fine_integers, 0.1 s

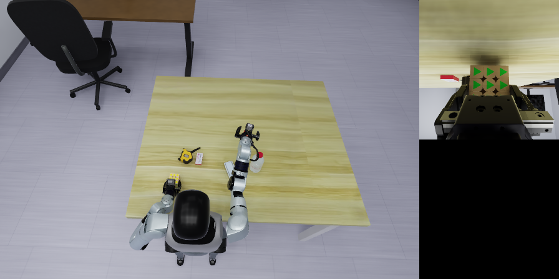R 499 -210 208, 87 -24 -44, 27 96 0, 80. L 262 153 42, 86 0 -50, 0 100 1, 51. Camera -177 -43 1160, 53 2 -84, 7 -100 2
49865,-21034,20817,2753,20070,-1683,8000,26159,15323,4217,29,20978,82,5112

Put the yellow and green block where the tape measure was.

49865,-21035,20814,2770,20067,-1684,8000,25872,15211,3246,-30,21006,63,1090
